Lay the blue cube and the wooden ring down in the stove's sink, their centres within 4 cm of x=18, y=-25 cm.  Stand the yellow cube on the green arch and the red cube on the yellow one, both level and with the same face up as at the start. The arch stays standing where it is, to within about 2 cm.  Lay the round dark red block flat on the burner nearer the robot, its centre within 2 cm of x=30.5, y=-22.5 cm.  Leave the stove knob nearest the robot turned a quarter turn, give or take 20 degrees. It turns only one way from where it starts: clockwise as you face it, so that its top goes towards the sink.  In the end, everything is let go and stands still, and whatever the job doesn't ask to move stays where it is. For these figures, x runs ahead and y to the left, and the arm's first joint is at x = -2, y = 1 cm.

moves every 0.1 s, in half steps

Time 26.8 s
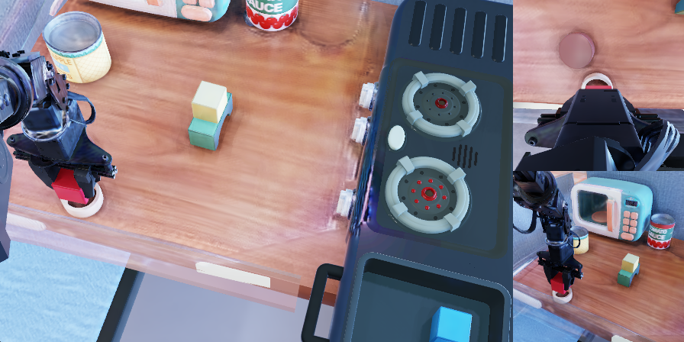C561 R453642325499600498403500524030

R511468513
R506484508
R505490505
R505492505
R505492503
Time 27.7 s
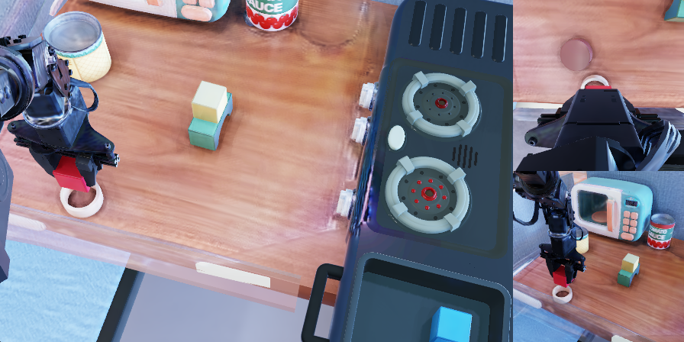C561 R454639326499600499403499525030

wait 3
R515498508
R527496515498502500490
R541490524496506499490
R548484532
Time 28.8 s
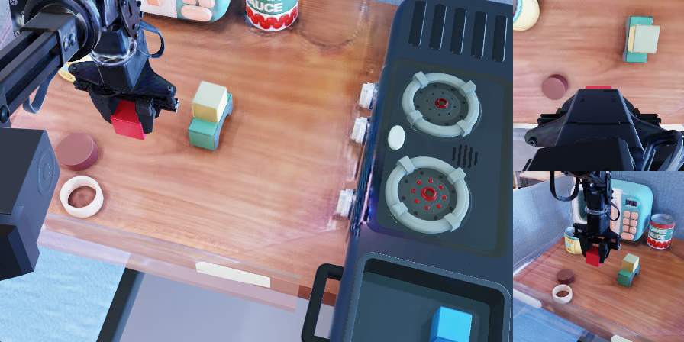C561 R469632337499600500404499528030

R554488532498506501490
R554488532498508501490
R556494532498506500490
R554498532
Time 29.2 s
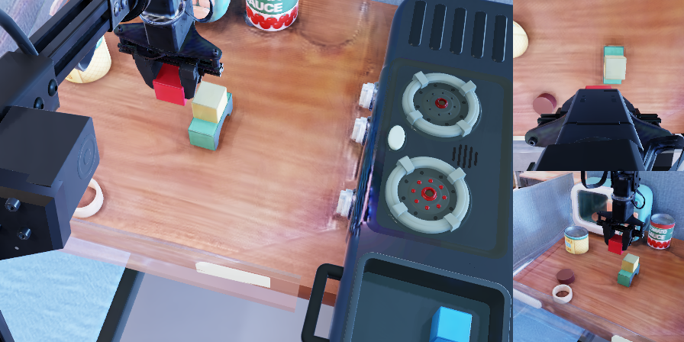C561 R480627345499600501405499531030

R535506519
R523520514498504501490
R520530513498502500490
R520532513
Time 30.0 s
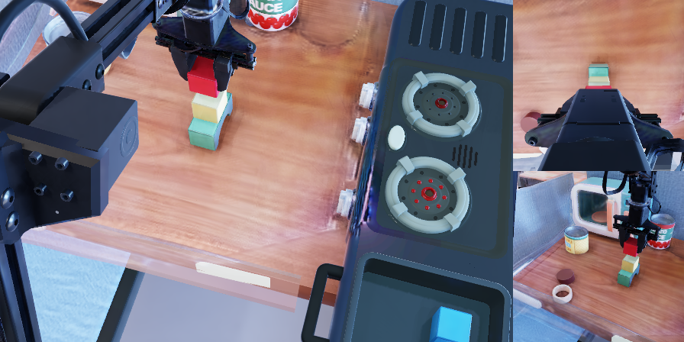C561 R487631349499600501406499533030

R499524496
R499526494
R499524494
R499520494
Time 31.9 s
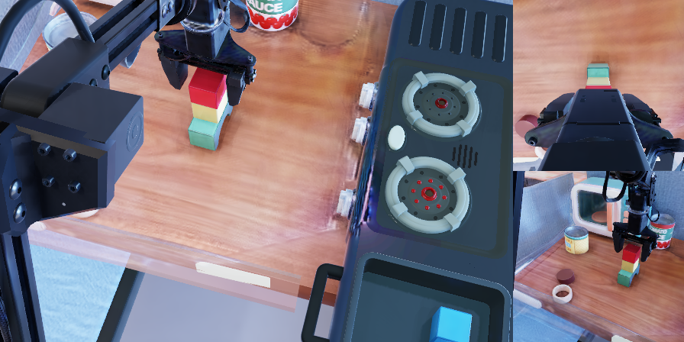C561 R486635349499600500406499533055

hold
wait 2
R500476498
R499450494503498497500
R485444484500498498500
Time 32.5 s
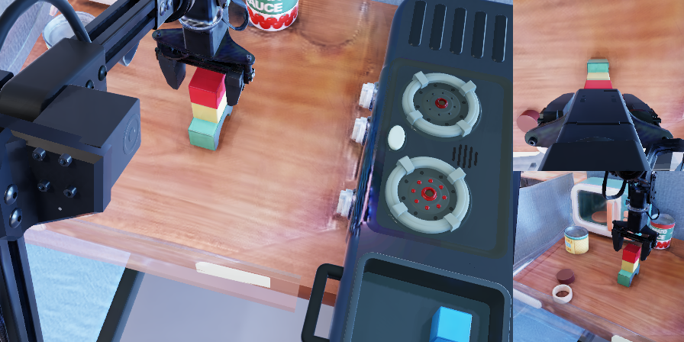C561 R486632347498600498406499533056

R471438476498496500500
R458460471496492501500
R449484463493492502500
R439508465491490504500
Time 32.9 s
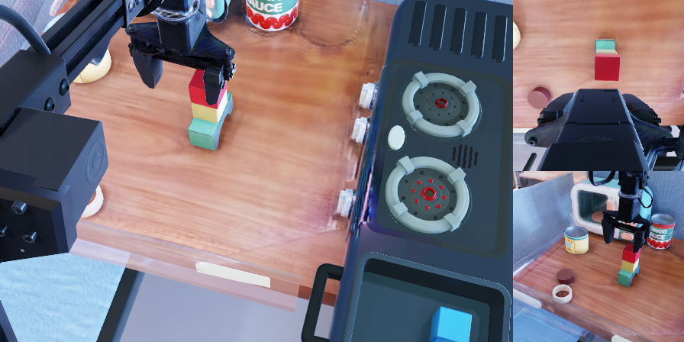C561 R480626341497600495405499530056

R439520471493490504500
R443532472491490502500
R443536472489490502500
R442538469489490503500
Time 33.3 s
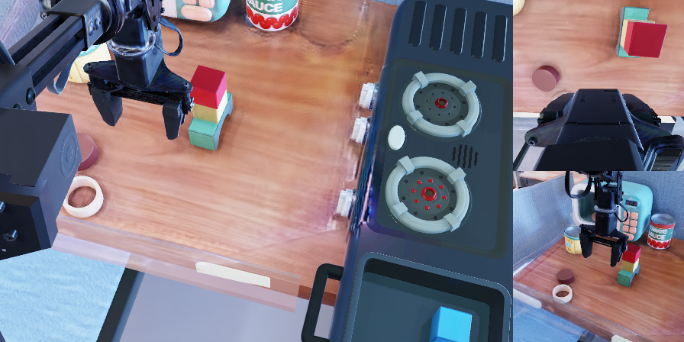C561 R470632335496599486403500525056

R444540468489490503500
R444538468487490503500
R447534473489490502500
R462524480493494502500
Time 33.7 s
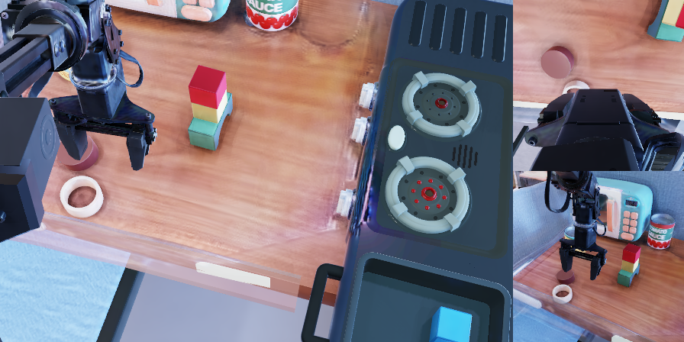C561 R461639329496598480402500519056

R469518482493496502500
R471520485496496501500
R471520485496496501500
R475516486496496501500
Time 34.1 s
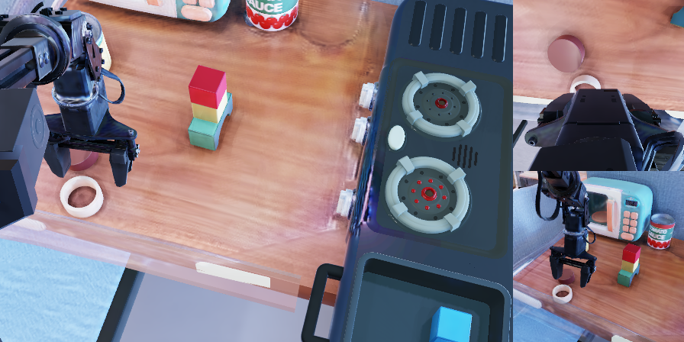C561 R458642327496597477401500517056

R480510491
R482510489
R484510490498500501500
R484512490
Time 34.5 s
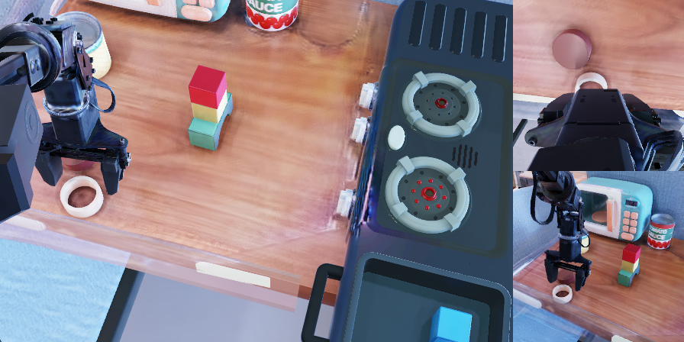C561 R455644326495597476401499516056

R484510490
R484510490
R487506495
R490504498
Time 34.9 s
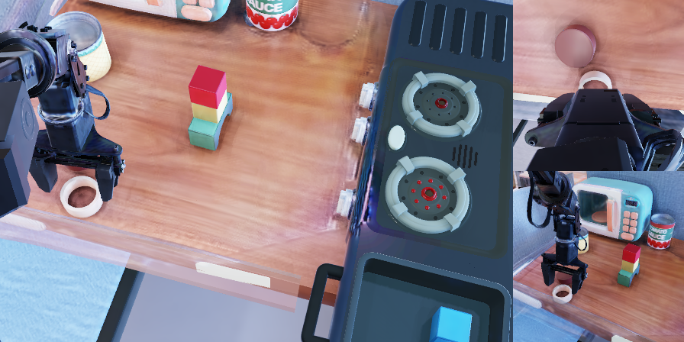C561 R454645324495597476401499516056

R492502498
R492500498
R492502498
R495502497
R494500499
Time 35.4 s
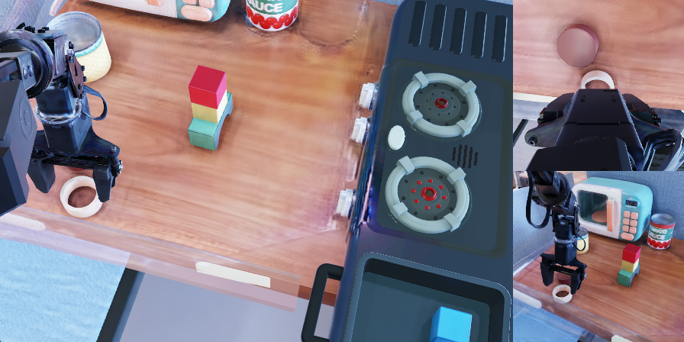C561 R453645324495597476401499517056

hold
hold
hold
hold
R502512499499498498500
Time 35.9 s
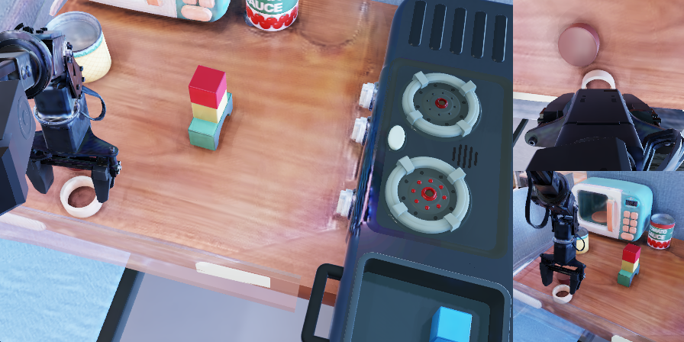C561 R453646324495597476401499517056

R506524501499496498500
R502530500
R501530496
R500516498500496500460
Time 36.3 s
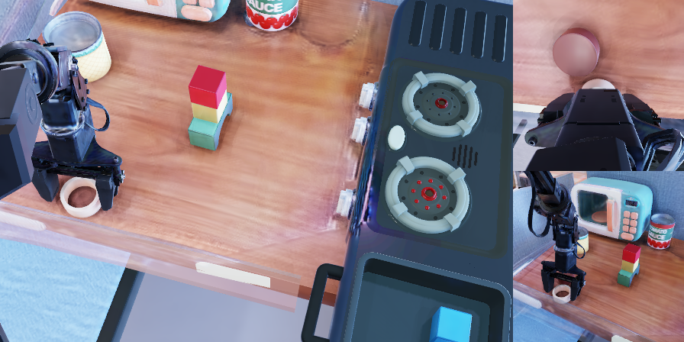C561 R453651324495597475401500517049

R500504498500498500460
R502500500500498500460
R502500500500498500460
R502500500500498500460
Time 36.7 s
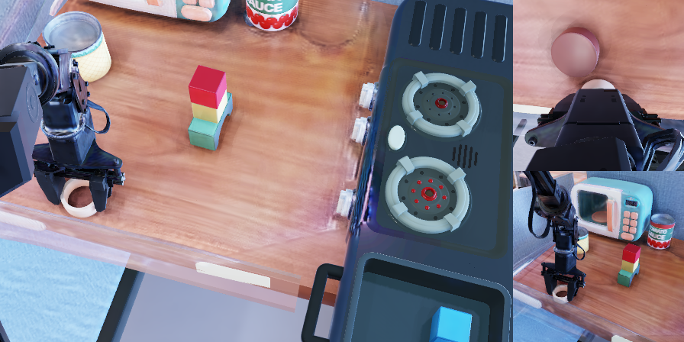C561 R453651324495597475401500517042

R502500500500498500460
R510478511504500499490
R517452523
R516450520
R514452520506500499490
R511470513506500499490
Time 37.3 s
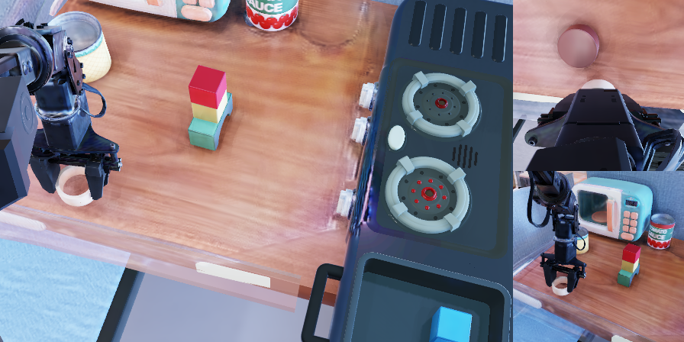C561 R453645325496596474401500516042

R510484509
R507492506
R507492506
R507492504
R507492504
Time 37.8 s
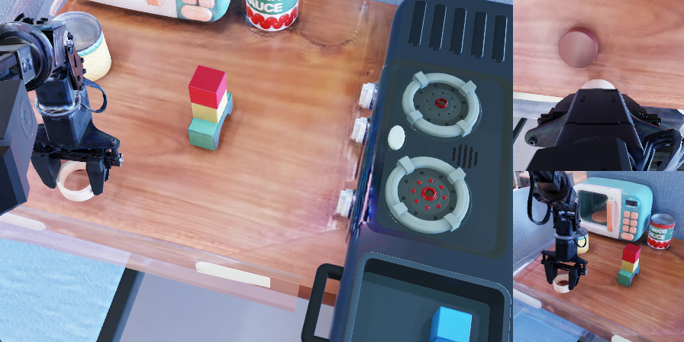C561 R453644325496597475401500516042

R505494503
R503498503
hold
hold
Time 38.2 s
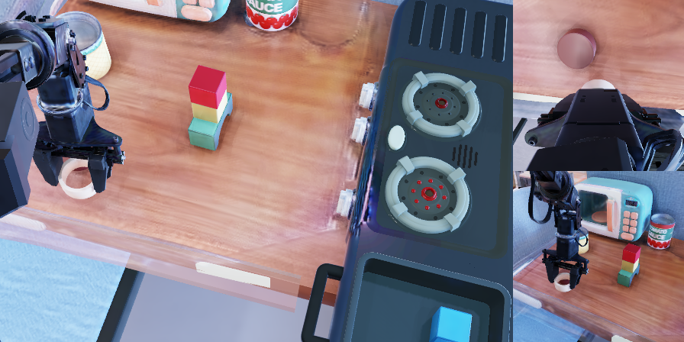C561 R454643326496597476401500516042

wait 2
R515496489498496500490
R532496479496492499490
R548494472498488500490
R558492473502486500490
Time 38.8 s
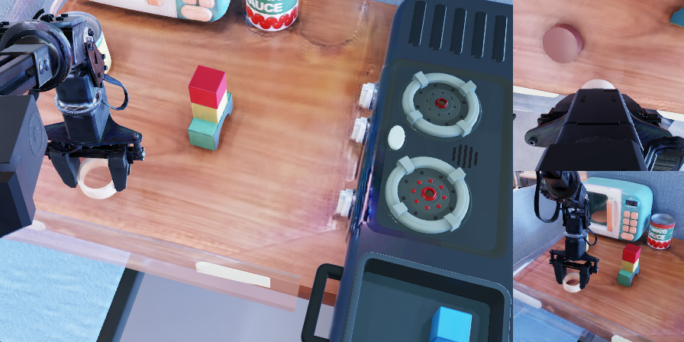C561 R461641324498597476400500506042

R561492469502486500490
R563490468502484500490
R561492467502484500490
R561492467502486499490
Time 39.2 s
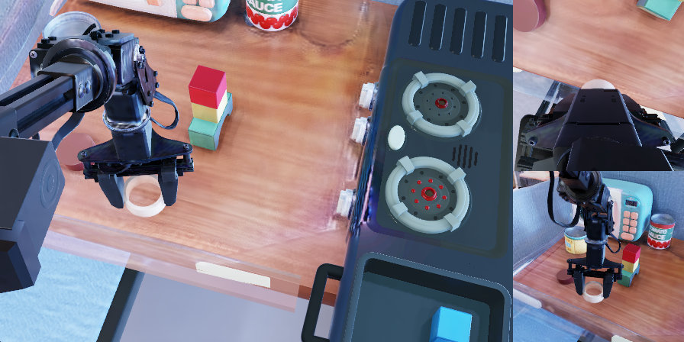C561 R472639319501597477400499493042

R561492467502484499490
R561492467502484500490
R562492466502486500490
R564492466502486500490
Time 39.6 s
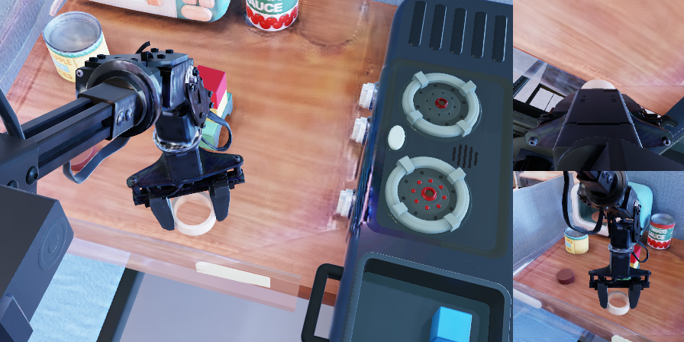C561 R486637312504598478403499476042

R563492468502486500490
R561492467502486499490
R563492470502486499490
R566488475504486499490
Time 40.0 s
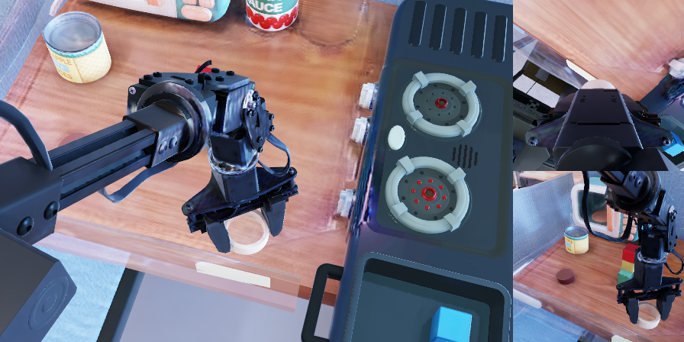C561 R497635307507598480407499464042

R568488473504486499490
R567488471505486497490
R564494466502486499490
R563496468500484500490
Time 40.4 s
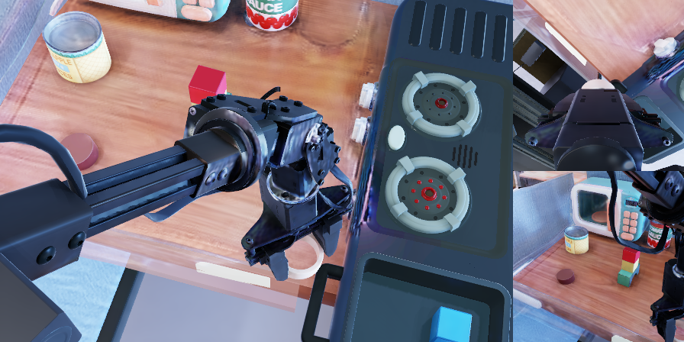C561 R508634300509598482413498451042

R563496468500486502490
R563496468502486500490
R561502467504488501490
R561508467503488503490
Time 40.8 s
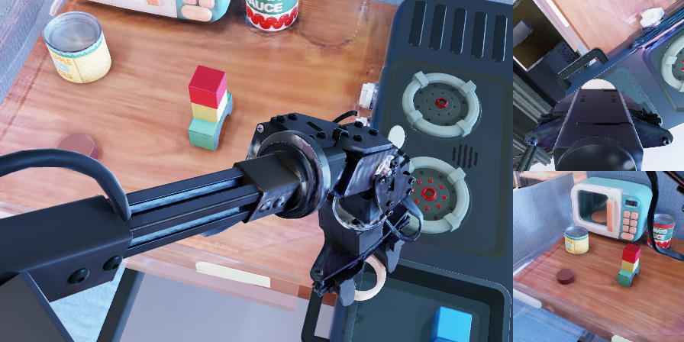C561 R523631294512598485423500437042

R557526470501488502490
R547540474501492502490
R527534484
R509536490499502504490
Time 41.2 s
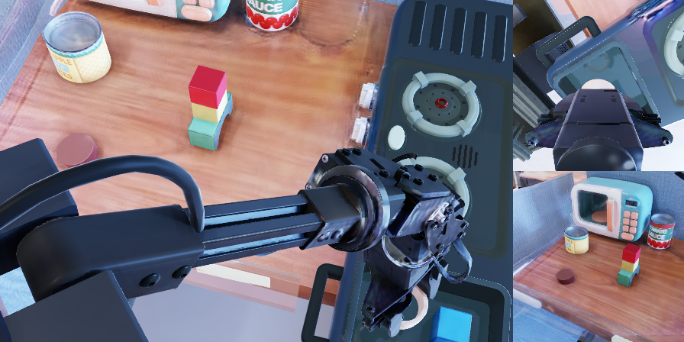C561 R531636289512598486427500432042

R501540494
R498540493499500504490
R496536493497500505490
R495530495
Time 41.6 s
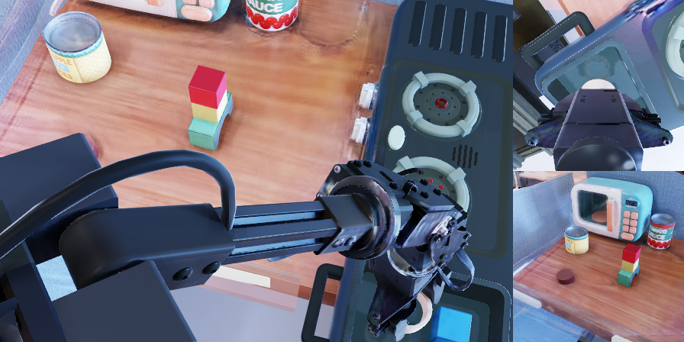C561 R533641290513598487427501432042

R495526497
R495524497
R497524497
R497524497
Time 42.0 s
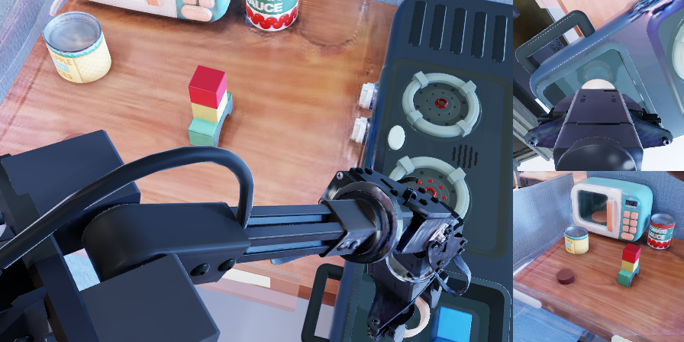C561 R533644290513598487428500431041

R493526496
R495518497
R493514496
R495510497
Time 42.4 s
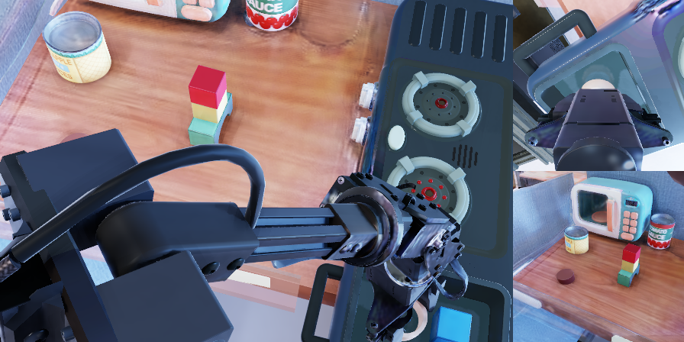C561 R533646289513598487428500430041

R494508499
R494510499
R495510497
R497506497
hold
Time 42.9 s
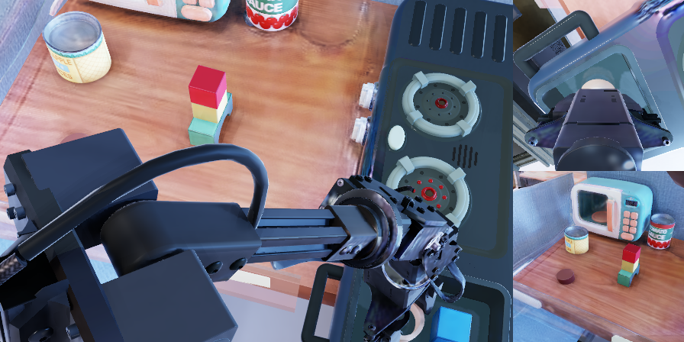C561 R532646289512598486428499431041

hold
hold
R500502500500502500514
R500500500500502500507
R500500500500500500505
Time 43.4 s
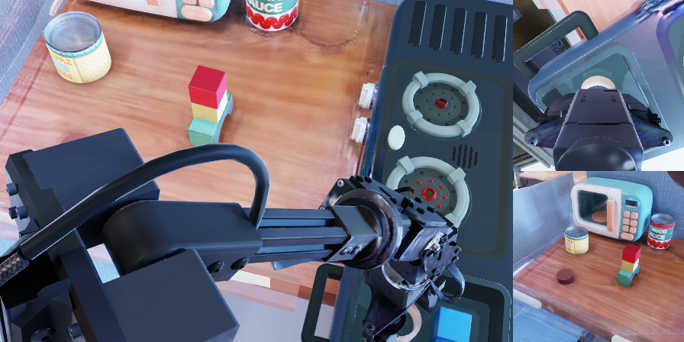C561 R532647289512598486427499431049

hold
hold
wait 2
R505474505502500499500
R511448507505500497500
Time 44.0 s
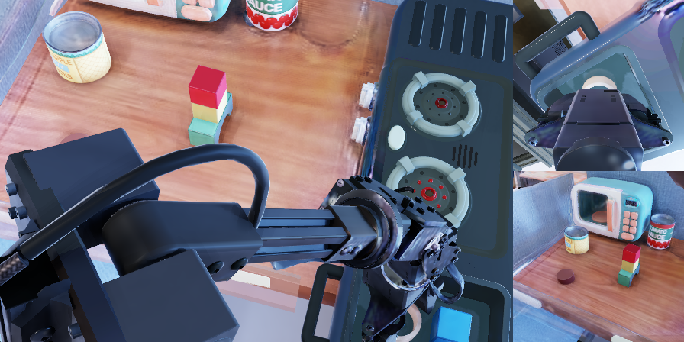C561 R532646288510598485427497432049

R498436518505502497500
R481430528505504497500
R458452537504510499500
R438474536504516501500
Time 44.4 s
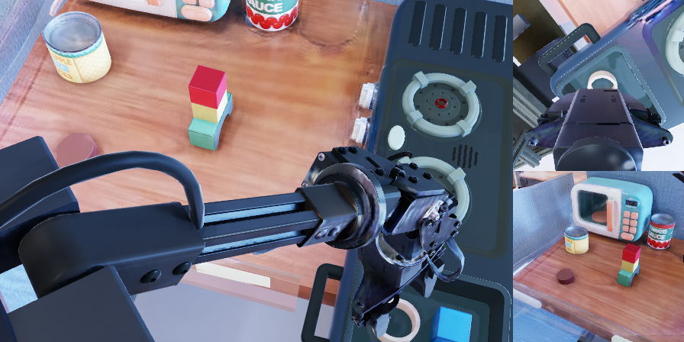C561 R528636291510598486421499439049

R432488541503516503508
R432496543503516503508
R435500546506514501505
R431502545506514501500
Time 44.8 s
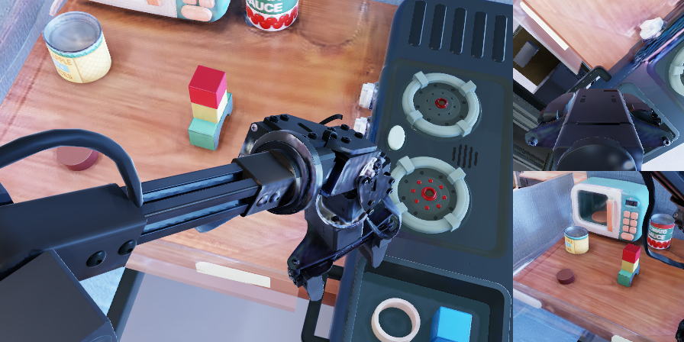C561 R516636298507599487412499452056

R435502546506516501500
R437502547506514501500
R434504544506514501500
R432502543506514501500
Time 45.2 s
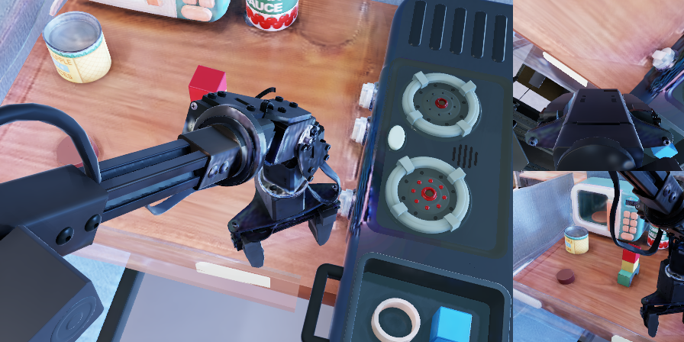C561 R506637305504599488407499464056

R430506541503514503500
R432508541503514503500
R434506544505514503500
R435502548508514502500
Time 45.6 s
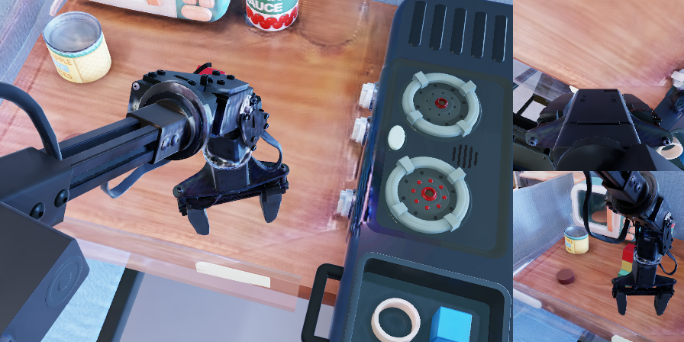C561 R492638313501600491402499480056

R434502550506516499500
R433504548506514501500
R430506543505514503500
R430504545506514501500
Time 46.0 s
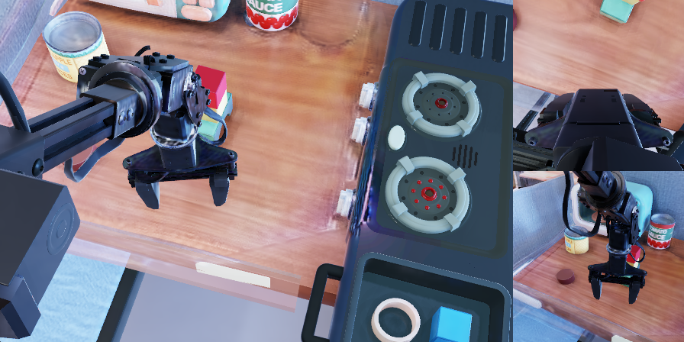C561 R480640320500600492400500496056

R430506543506514501500
R428506542505514503500
R429506540503514503500
R428506542506514501500
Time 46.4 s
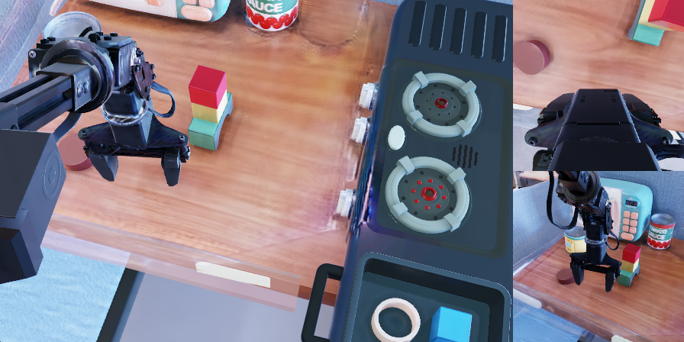C561 R470642327499600494400500509056

R429506540506514501500
R434506535504512501500
R453504526502506500500
R460504519502504500500
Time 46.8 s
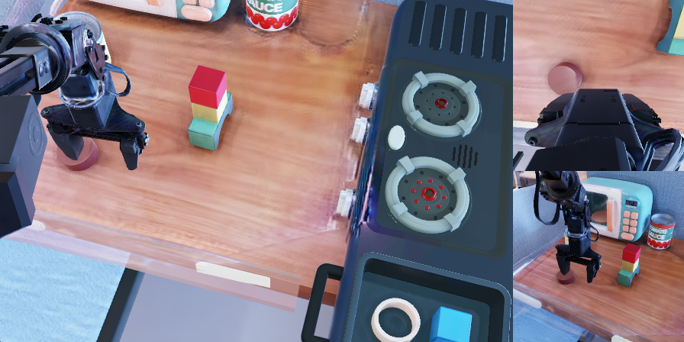C561 R460643333499600497402500519056

R462502520504506501500
R463502518502506500500
R469502517502504500500
R474500512
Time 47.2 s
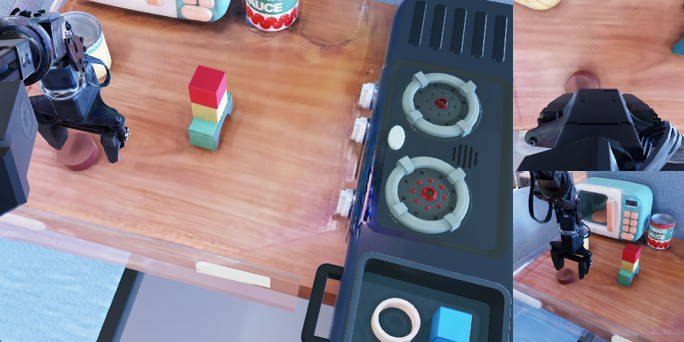C561 R455644336499600498403500526056

R477502509502500500500
R479502509
R479502509502502500500
R479502511
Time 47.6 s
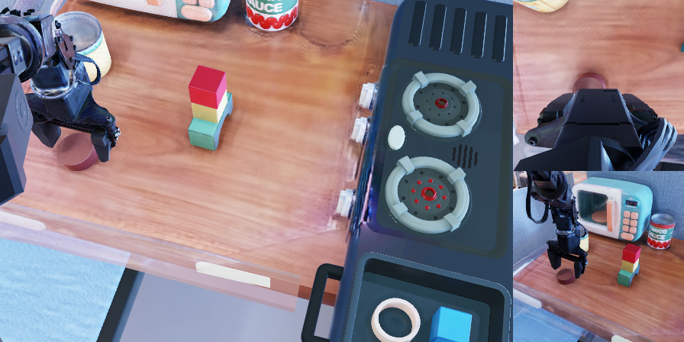C561 R452645337499600498404500529056

R479502511
R486500507
R491500504
R491496504
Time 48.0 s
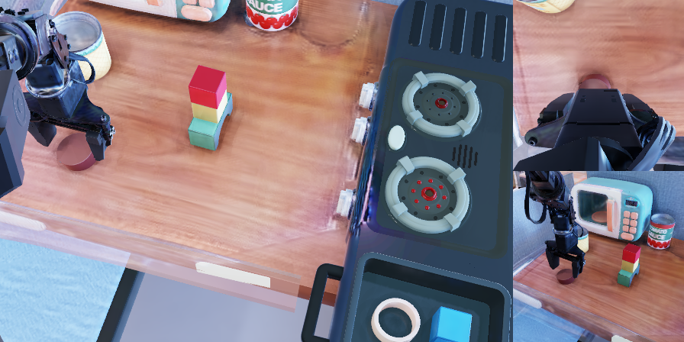C561 R451645338499600498404500529056

R491496504
R493498504
R493496504
R495496503
R496498501
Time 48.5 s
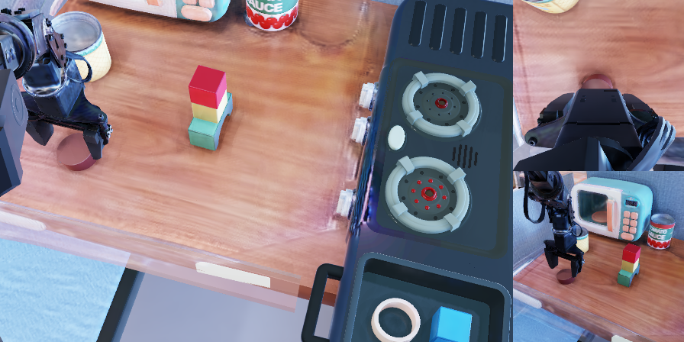C561 R450645338499600499404500528056

hold
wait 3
R499518494498502500500
R503536486
R501540486
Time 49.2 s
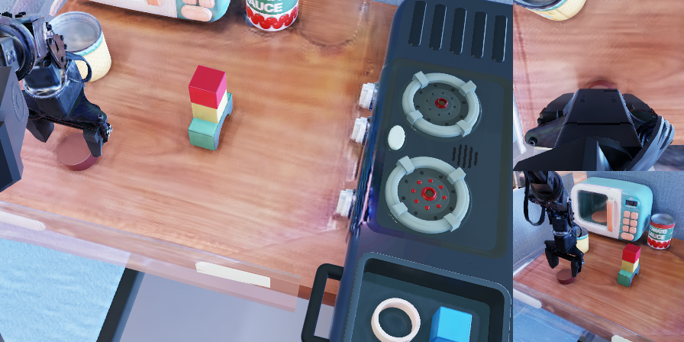C561 R450647340499600502404498529056

R502536490494500499500
R502524490494500499460
R500512490496500501460
R499504496498500501460
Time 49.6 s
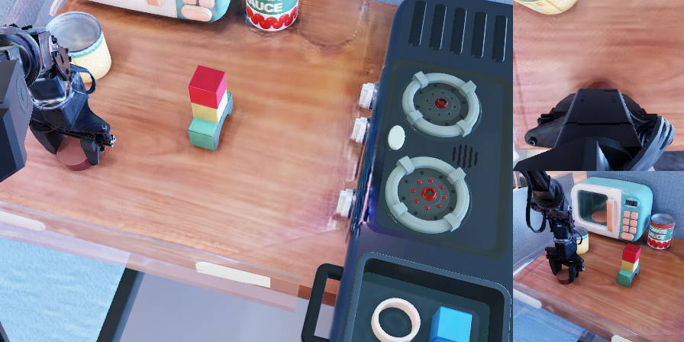C561 R450651339499600500404499529041

R501504494498500500461
R501504494498498500461
R501506494498500500461
R512482495
R522462495
R520454501500502500490
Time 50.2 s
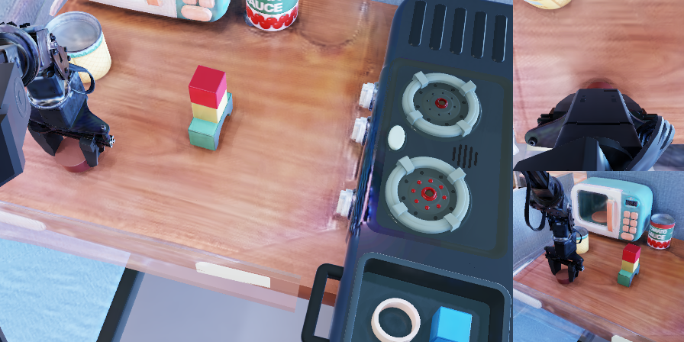C561 R450648338499600498404500528041

R512448511506502501490
R512466509
R511484507
R508494502
